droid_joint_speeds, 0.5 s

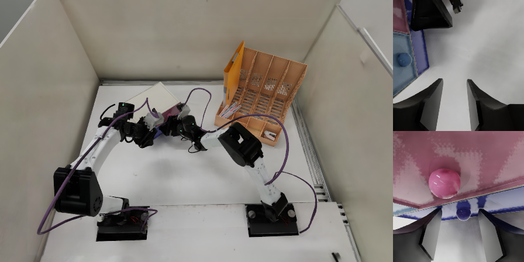R joints 44 136 79 41 -5 36, 418 151 56, 62 74 -26, 50 -63 -59, 50. L joints -9 80 60 -43 27 42, 296 204 144, 33 -52 -79, -84 -54 1, 36. Camera -171 22 969, 52 -2 -85, -2 -100 1

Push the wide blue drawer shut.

[0.00, -0.01, -0.01, 0.02, 0.00, 0.00, 0.46, 0.00, 0.00, 0.00, 0.00, 0.00, 0.00, 0.61]
